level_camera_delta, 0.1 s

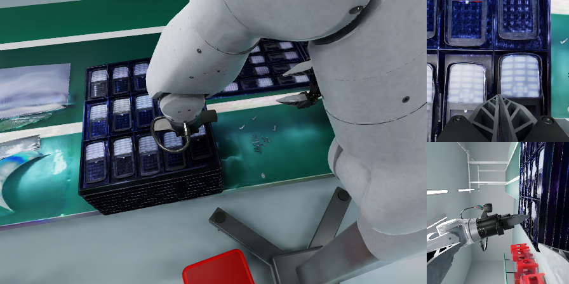R 166 488 481, -98 1 -19, 1 100 0, 82. L -69 578 402, -5 97 25, 98 0 21, 1. Camera 762, -1 83 56, 100 1 0

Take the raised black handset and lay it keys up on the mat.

R500500500500500500500 L501491499500500500499
